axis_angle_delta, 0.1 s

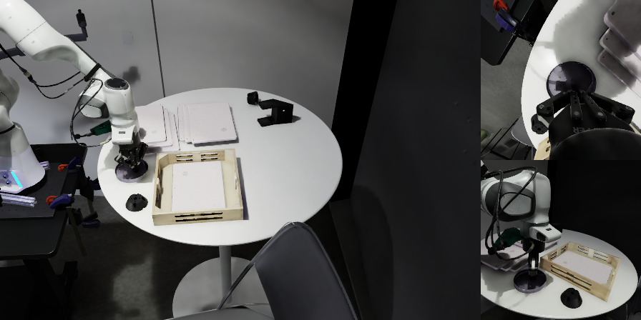R 455 -83 17, 0 -1 -100, 66 75 0, 2. Camera 828 -1202 1006, 0 76 -65, 100 0 0

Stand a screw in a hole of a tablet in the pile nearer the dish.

position: 0.0 1.5 4.3; rotation: -0.63 -0.49 -0.60 6.4; gripper: 0.1
